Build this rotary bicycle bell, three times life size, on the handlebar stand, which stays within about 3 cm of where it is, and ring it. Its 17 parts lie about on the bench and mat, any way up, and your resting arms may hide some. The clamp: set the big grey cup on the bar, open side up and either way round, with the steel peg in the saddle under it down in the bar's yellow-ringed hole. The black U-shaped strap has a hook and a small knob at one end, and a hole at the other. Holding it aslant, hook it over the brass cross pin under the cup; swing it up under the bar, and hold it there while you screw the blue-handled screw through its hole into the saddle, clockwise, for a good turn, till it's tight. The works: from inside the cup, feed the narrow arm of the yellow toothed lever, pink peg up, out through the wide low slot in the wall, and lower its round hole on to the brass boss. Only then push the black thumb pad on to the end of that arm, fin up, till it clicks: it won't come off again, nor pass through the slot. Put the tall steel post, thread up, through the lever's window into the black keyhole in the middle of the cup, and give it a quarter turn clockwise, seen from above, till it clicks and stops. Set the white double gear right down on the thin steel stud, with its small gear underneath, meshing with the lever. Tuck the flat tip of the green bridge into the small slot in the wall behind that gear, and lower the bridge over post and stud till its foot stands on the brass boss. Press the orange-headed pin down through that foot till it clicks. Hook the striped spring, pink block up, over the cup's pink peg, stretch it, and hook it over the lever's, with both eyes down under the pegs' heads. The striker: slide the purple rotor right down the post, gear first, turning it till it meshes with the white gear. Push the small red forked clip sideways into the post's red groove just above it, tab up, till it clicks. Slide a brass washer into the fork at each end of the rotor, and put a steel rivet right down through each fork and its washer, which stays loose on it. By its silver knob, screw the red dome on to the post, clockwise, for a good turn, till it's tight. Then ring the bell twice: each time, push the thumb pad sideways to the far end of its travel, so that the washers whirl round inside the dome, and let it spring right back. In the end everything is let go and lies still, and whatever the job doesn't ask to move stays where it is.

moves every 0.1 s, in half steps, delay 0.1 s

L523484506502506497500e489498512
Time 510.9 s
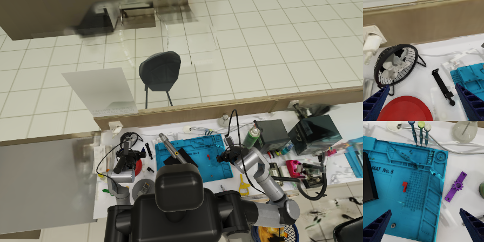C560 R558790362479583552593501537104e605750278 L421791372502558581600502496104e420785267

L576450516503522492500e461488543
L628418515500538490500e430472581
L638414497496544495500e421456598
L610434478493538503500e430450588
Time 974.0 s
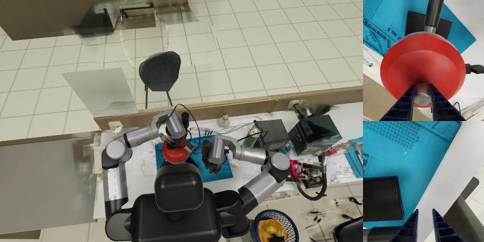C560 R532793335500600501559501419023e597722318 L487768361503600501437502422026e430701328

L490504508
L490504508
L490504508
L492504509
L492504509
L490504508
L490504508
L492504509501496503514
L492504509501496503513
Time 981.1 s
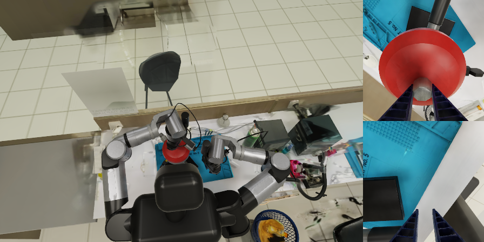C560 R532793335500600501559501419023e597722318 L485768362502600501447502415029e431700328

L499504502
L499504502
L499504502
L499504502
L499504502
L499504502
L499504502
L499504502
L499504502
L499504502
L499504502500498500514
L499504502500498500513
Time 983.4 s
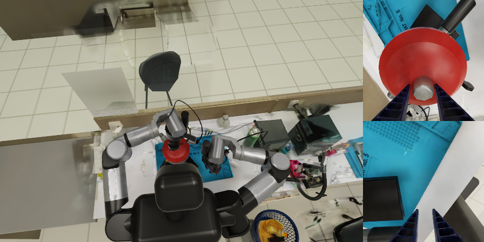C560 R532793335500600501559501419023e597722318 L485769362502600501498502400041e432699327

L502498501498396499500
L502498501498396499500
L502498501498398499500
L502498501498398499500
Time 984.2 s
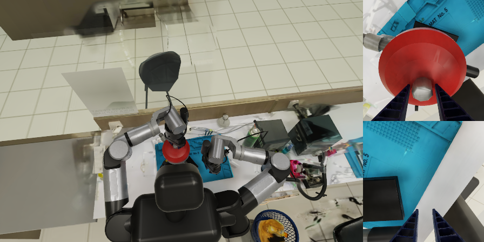C560 R532793335500600501559501419023e597722318 L485769362501600501585500447041e433698327

L500498500500500500460
L500498500500500500460
L500500500500500500472
L500500500500500500472
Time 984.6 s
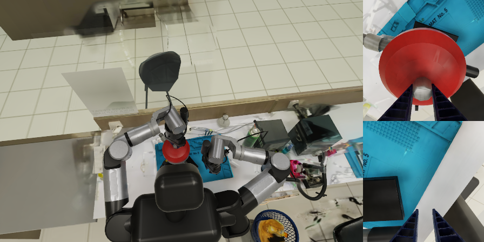C560 R532793335500600501559501419023e597722318 L485768362501600501582499443030e433698327

L500500500500500500472
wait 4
L500502500500528500490
L500502500500556500490
L500502500502562501490
L500502500502562501490
L498504499502538501490
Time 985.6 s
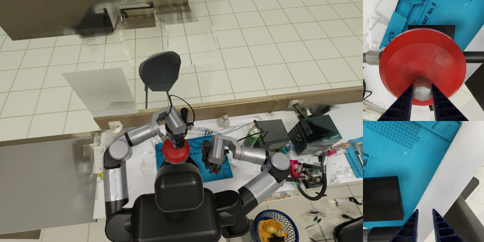C560 R532793335500600501559501419023e597722318 L485768362502600502552500415030e433698327

L498502499499510502490
hold
hold
L498502499
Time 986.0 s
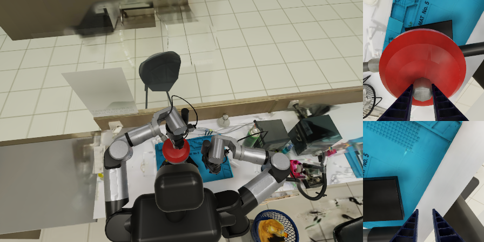C560 R532793335500600501559501419023e597722318 L485768362502600501550500414030e433698327

L498502499
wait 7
L498502499500500500514
L498502499500500500514
L498502499500500500512
hold
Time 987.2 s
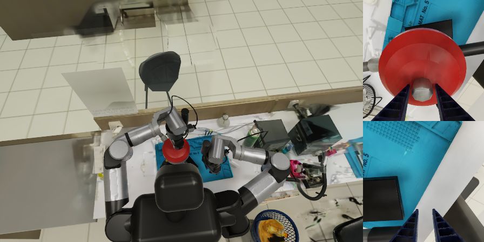C560 R532793335500600501559501419023e597722318 L485769362501600501550500413043e433698327

hold
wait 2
L500470500
L498440499
L503448502
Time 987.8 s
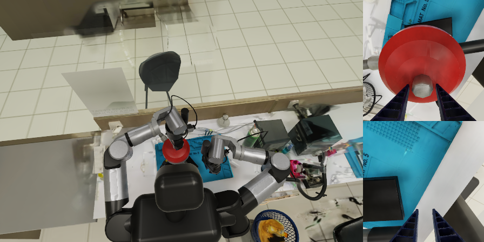C560 R532793335500600501559501419023e597722318 L484764362501600500550500413043e433698327

L505480503
L503496502
L502496501
L503496499
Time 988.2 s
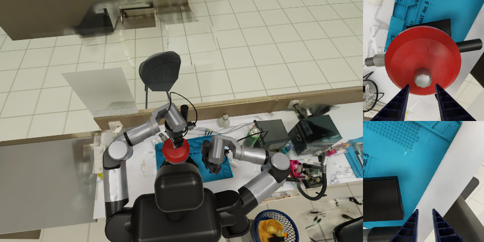C560 R532793335500600501559501419023e597722318 L485762362501600501550500414043e434695326

L503496499
L503496499
L503496499
L503496499
L503496499
L502496501
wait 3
L493498488500484500460
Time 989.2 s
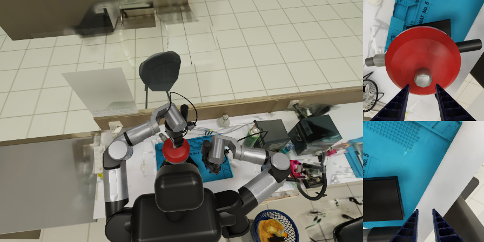C560 R532793335500600501559501419023e597722318 L485762362501600501553500415036e432695326

L487498477500470500460
L482498473500466500472
L483500472500466500491
L482502473500466500500
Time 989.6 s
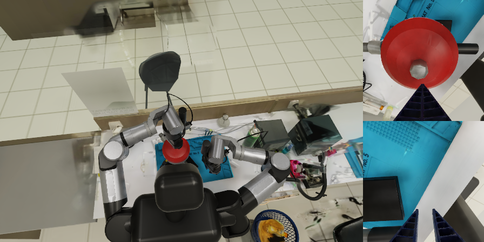C560 R532793335500600501559501419023e597722318 L482761357501600501570500429000e428693325

L480502472500468500500
L480506472500468500500
L482510473500466500500
L481518470498466499500
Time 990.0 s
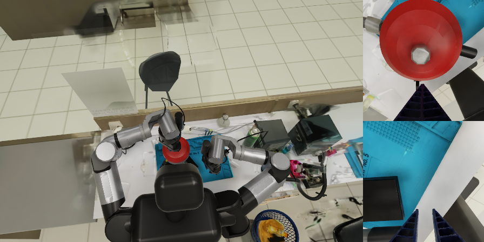C560 R532793335500600501559501419023e597722318 L478762351501600501586500449000e422692323

L481522470498466499500
L480528469500466500500
L481530470500466500500
L479538471497466501500e470522499
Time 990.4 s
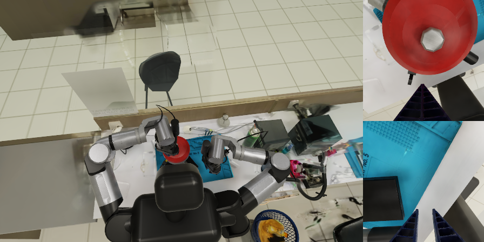C560 R532793335500600501559501419023e597722318 L475767345502600502597499477000e415693322

L479542471497466501500e468526500
L481540470498470499500
L486534478500474500500
L486530481499480502500
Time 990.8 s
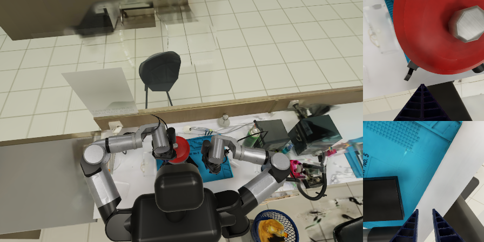C560 R532793335500600501559501419023e597722318 L472774340502600501600498497000e411695321

L492518490500490500500
L493514493500490500500
L491514492500488500500
L492516490498490499500
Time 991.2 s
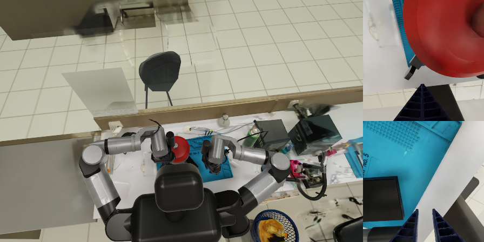C560 R532793335500600501559501419023e597722318 L470777338502600501600498506000e409696321

L494514491498490499500
L493514493500490500500
L493514493500492500500
L493514493500492500500
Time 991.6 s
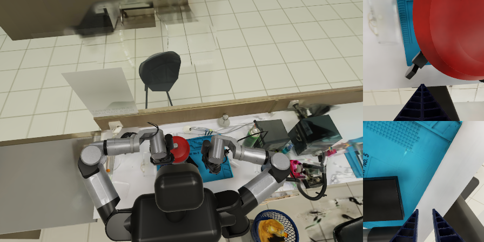C560 R532793335500600501559501419023e597722318 L469779337502600501599498512000e407696320

L496510495
L497506498
hold
hold
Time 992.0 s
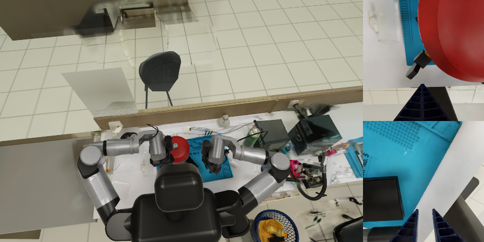C560 R532793335500600501559501419023e597722318 L469780336502600501599498514000e407697320

hold
L493520500
L489538502
L486528503
L487510505
L470500526
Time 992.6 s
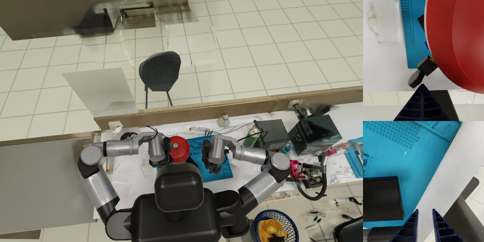C560 R532793335500600501559501419023e597722318 L466785337502600501599498513000e404699320

L451502544
L440502556
L453500550502494504500
L471500536
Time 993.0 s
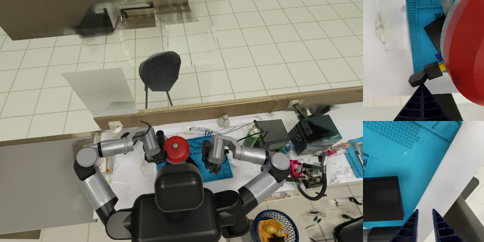C560 R532793335500600501559501419023e597722318 L458785345502600501599498514000e401700318

L486500520
L493502510
L497480505
L496456502
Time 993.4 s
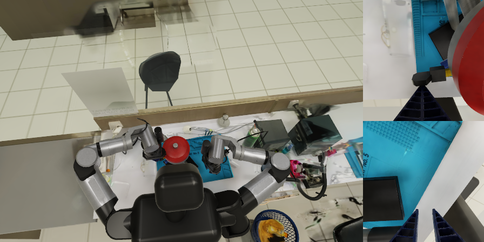C560 R532793335500600501559501419023e597722318 L457784346501600500599499515000e401699318

L514462483
L527482468
L527496460
L526500472
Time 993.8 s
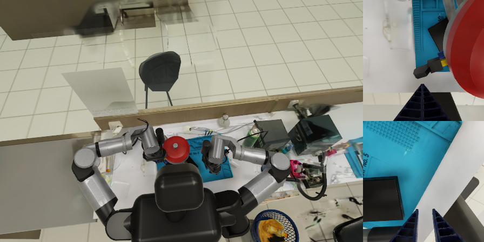C560 R532793335500600501559501419023e597722318 L461779341501600501599499516000e402697318

L526502479
L525502485
L518502491
L516502491
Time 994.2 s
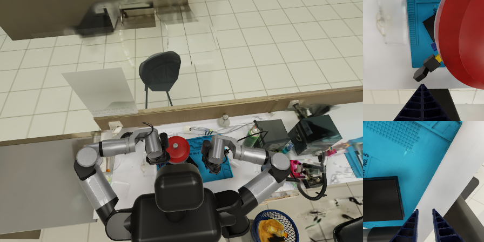C560 R532793335500600501559501419023e597722318 L465780338501600501599499515000e404697319

L513502492
L512500493
L513500495
L513502495
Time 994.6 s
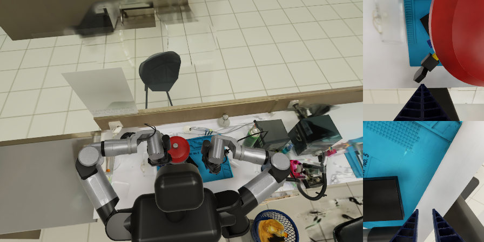C560 R532793335500600501559501419023e597722318 L467781336501600501599499515000e405697320

L511500495
L504498498
hold
hold
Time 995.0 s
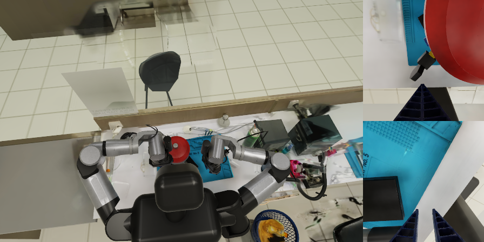C560 R532793335500600501559501419023e597722318 L468781336501600502599498515000e406697320

hold
L502516501
L501532503
L493528500
L488510504
L469502525
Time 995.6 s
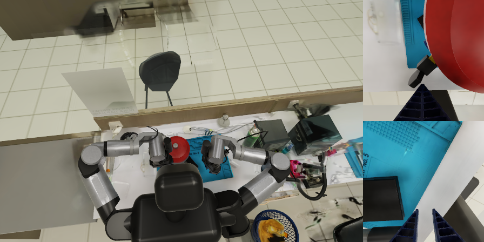C560 R532793335500600501559501419023e597722318 L467784337501600502599498514000e405698320

L451502544
L439502558
L454502549
L471504536
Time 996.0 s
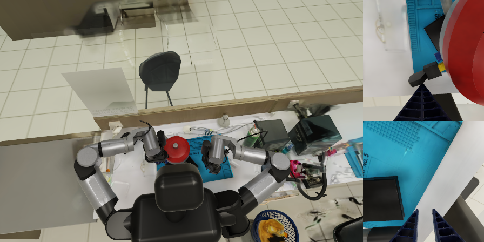C560 R532793335500600501559501419023e597722318 L459784345502600501599498514000e402699318

L485504519
L492502509
L493480503
L496458499
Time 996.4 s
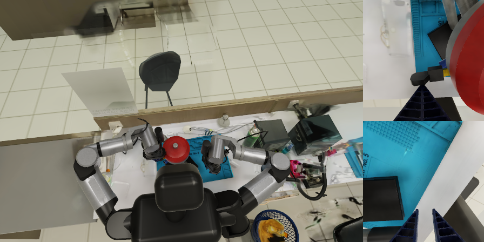C560 R532793335500600501559501419023e597722318 L458782346501600501599499515000e401697317

L504424491
L511402481
L518392474
L523390470
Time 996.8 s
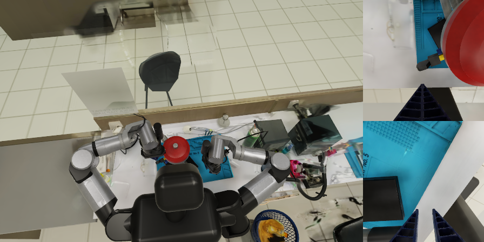C560 R532793335500600501559501419023e597722318 L459765342501600501599499515000e401692315

L515434486
L504478501
hold
hold
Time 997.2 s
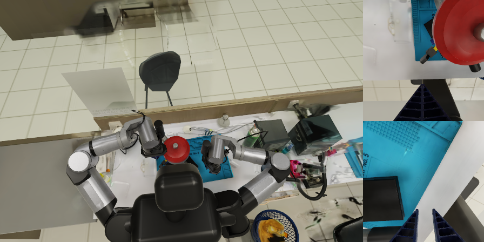C560 R532793335500600501559501419023e597722318 L462757340501600502599498515000e403687314

hold
hold
hold
hold
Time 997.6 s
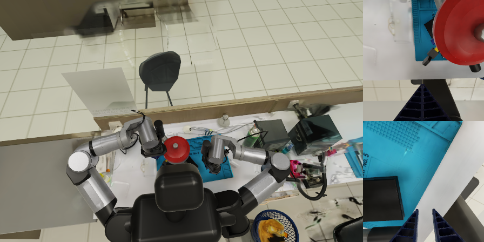C560 R532793335500600501559501419023e597722318 L461757340501600502599498515000e403687314

hold
L500500500500500500540
L500500500500500500540
L500500500500500500540
L500500500500500500531
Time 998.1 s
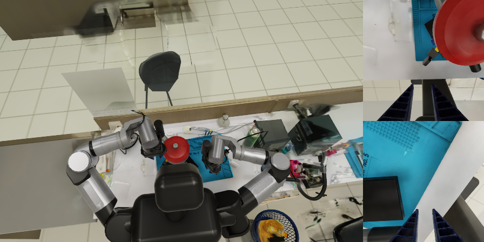C560 R532793335500600501559501419023e597722318 L461757340501600502599498515043e403687314

L500500500500500500517
L500500500500500500507
hold
hold
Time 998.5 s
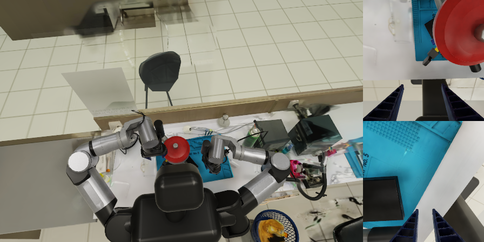C560 R532793335500600501559501419023e597722318 L461757340501600502599498515060e403687314

hold
hold
hold
hold
